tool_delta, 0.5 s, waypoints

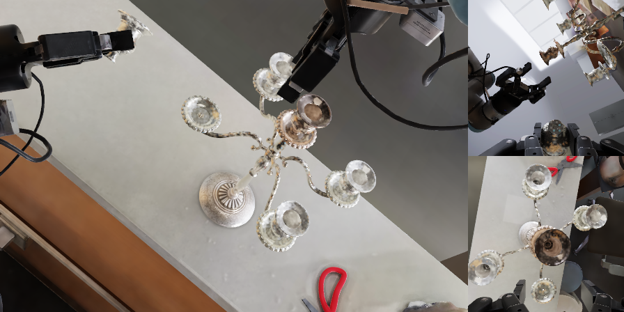R 272 498 393, -10 98 -16, -41 -19 -89, 68. L 63 538 419, 93 -27 25, 10 84 54, 34. Camera 847, 32 83 45, 93 -36 0

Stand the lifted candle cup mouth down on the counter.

R546502502521499538499 L500500500500500500466
